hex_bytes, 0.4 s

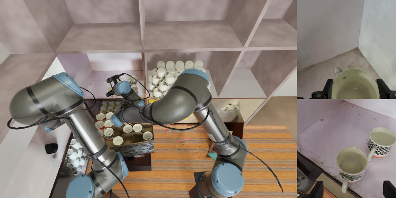R -273 834 755, -39 71 59, 83 0 56, 87. L -692 875 676, -67 66 33, 44 0 90, 67. Camera 942, -2 78 63, 100 3 0

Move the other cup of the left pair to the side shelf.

82080A84D8008008000058028007FB80080080000B
